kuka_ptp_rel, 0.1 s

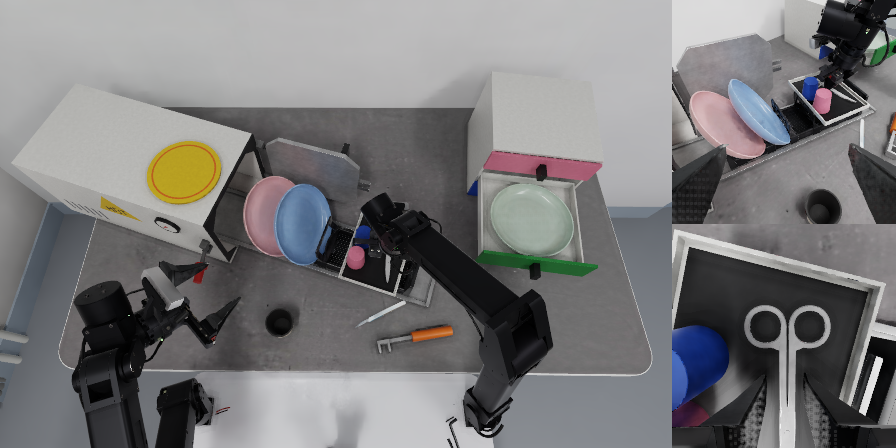R joints 33 103 82 -54 9 36, 346 -117 98, 25 -2 -97, -8 -100 0, 25. L joints 18 39 56 -58 55 37, 201 213 292, 64 -65 -41, -71 -70 0, 85. Camera -3 3 982, 42 0 -91, 0 -100 0

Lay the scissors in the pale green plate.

R: PTP_REL {A1 0.01, A2 -0.35, A3 0.36, A4 -0.47, A5 0.06, A6 0.30}
R: GRIP(26.1)
L: GRIP(85.8)
